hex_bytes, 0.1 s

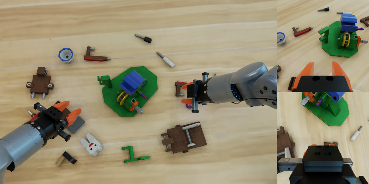R 131 681 204, -42 89 17, 6 -16 98, 30. L -175 619 150, 42 66 63, 83 0 -55, 31. Camera 756, 0 95 30, 100 0 0

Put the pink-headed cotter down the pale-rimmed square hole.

7C38177EE7E77B27A0AB3800800800800800800A5C
